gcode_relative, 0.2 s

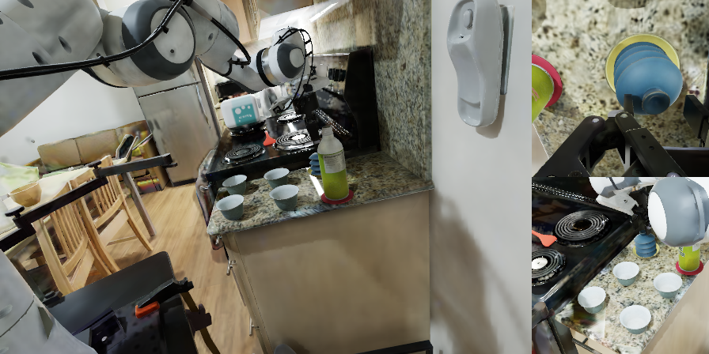R 734 320 101, 8 -7 -99, 58 81 -2, 51. Camera 229 -386 393, 36 85 -38, 85 -47 -23

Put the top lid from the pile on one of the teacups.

G91 G1 X0.1 Y0.1 Z-1.1 A0.0 B0.0 C0.0 S50.3
